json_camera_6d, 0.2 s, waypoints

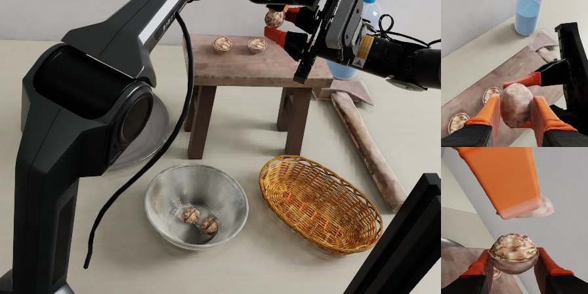R 92 -203 804, -91 -37 17, 40 -88 27, 36. L 84 -227 752, 33 6 94, 83 46 -32, 28. Camera 704, 14 -69 -71
{"right": {"position": [0.092, -0.203, 0.804], "rotation": [-0.051, -0.313, -0.948, 0.401, -0.876, 0.268], "gripper": 0.036}, "left": {"position": [0.084, -0.227, 0.752], "rotation": [0.448, -0.888, -0.101, 0.832, 0.455, -0.316], "gripper": 0.028}}

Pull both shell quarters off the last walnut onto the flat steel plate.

{"right": {"position": [0.091, -0.200, 0.812], "rotation": [-0.066, -0.332, -0.941, 0.403, -0.871, 0.280], "gripper": 0.029}, "left": {"position": [0.070, -0.246, 0.722], "rotation": [0.431, -0.890, -0.148, 0.839, 0.456, -0.297], "gripper": 0.021}}
